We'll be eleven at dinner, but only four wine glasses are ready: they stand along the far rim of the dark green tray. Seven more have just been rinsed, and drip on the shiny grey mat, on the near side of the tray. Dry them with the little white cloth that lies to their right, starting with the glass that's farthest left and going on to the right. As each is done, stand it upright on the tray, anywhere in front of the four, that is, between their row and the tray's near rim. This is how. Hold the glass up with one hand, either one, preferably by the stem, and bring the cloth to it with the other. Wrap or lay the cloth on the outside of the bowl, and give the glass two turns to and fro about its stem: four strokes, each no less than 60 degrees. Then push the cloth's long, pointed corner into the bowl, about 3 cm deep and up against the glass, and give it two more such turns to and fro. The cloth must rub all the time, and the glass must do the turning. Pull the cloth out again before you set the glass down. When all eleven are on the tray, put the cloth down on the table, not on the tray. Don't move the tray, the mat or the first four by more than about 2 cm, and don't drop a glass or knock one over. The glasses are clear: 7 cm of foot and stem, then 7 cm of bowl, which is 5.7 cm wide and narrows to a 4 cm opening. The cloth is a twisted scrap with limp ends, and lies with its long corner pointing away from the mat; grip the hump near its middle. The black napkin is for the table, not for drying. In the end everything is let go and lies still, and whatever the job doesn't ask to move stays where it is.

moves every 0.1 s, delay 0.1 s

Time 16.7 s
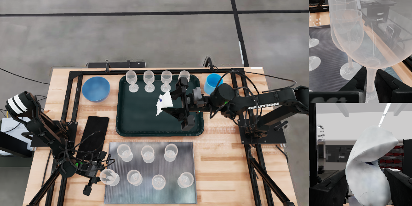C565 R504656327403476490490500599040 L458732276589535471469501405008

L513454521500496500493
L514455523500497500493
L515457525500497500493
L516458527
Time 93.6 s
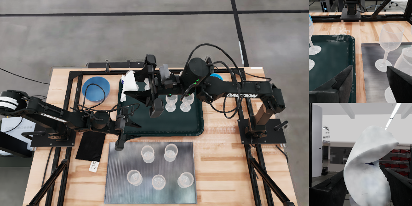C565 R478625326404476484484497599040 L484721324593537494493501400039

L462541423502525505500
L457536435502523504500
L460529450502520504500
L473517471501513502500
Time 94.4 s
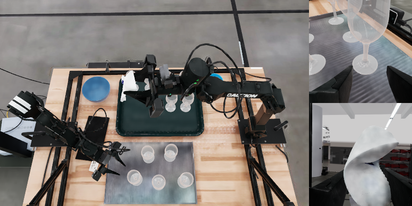C565 R478625326404476484484497599040 L464741285577544455449501414039

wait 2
R501502500
R504505500
R507510501
R511515500
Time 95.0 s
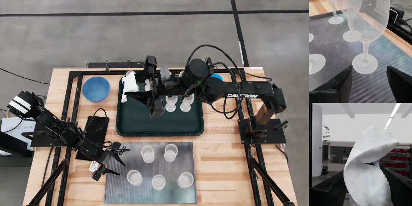C565 R479627326404476484484497599040 L464741285577545455449501414039

R515520500
R518525499
R521528500
R524530500
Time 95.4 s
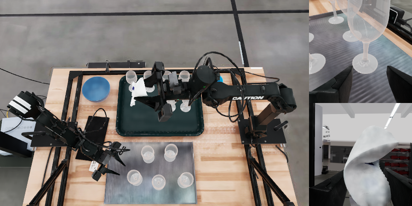C565 R484634326404476484484497599040 L464741285577545455449501414039

R526532499
R526531499
R525531499
R524528499
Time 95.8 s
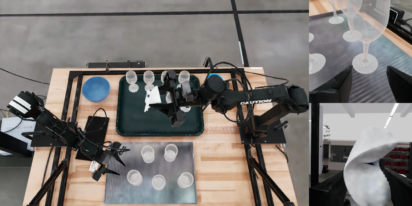C565 R496648326404476484485497599040 L464741285577545455449501414039

R522524499
R517517499
R510511499
R504504500
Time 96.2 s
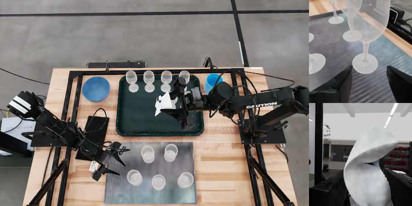C565 R503656326404476484485497599040 L464741285577545455449501414039

hold
hold
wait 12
L505503498500500499500
L510505495499500498500
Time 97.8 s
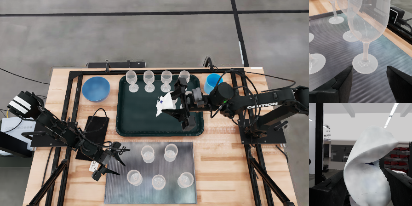C565 R504657326404475484485497599040 L464741285577545455449501414039

L512505493498500497500
L512505493498500497500
L512506493
L511505494499500498500
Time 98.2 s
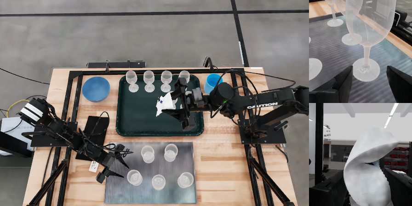C565 R504657326404475484485497599040 L468743283579542454449501414039

L510505494499500498500
L511506494499500497500
L512505493498500497500
L511506493
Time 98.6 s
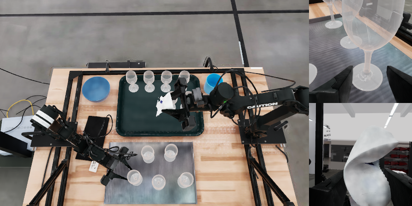C565 R504657326404475484485497599040 L473746280580538454449501414039

L512506494499500498500
L510506495499500498500
L510504494499500498491
L512504493499500499491
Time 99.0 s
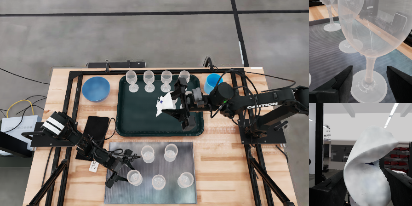C565 R504657326404475484485497599040 L477748278581535453450501414039

L508502495500500500494
L504502497500500500493
L504502498500500500493
L503501498500500500471
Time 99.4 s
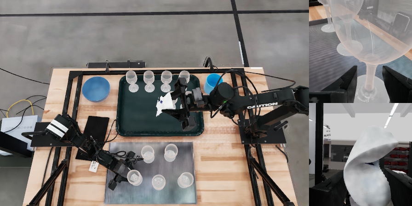C565 R504657326404475484485497599040 L481750276581535453450501414027

L501500499500500500475
L500500501500500500487
L500500500500500500494
L500500500500500500493
